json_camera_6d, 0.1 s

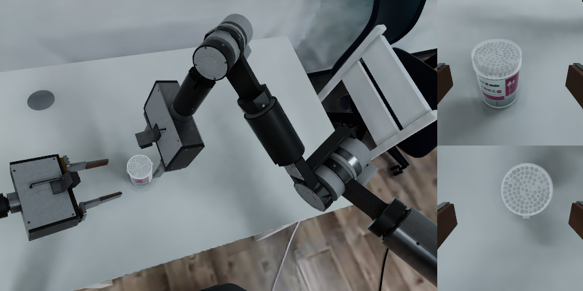R -141 24 652, -46 50 74, -38 -86 35, 74. L -235 72 657, 77 -18 62, 46 83 -33, 74. Camera 761, 16 -42 -89
{"right": {"position": [-0.141, 0.024, 0.652], "rotation": [-0.807, 0.120, -0.578, -0.376, -0.860, 0.345], "gripper": 0.074}, "left": {"position": [-0.235, 0.072, 0.657], "rotation": [0.452, -0.535, -0.714, 0.459, 0.826, -0.329], "gripper": 0.074}}

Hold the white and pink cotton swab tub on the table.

{"right": {"position": [-0.147, 0.025, 0.650], "rotation": [-0.795, 0.134, -0.591, -0.394, -0.855, 0.336], "gripper": 0.074}, "left": {"position": [-0.231, 0.072, 0.658], "rotation": [0.454, -0.518, -0.725, 0.451, 0.835, -0.314], "gripper": 0.074}}
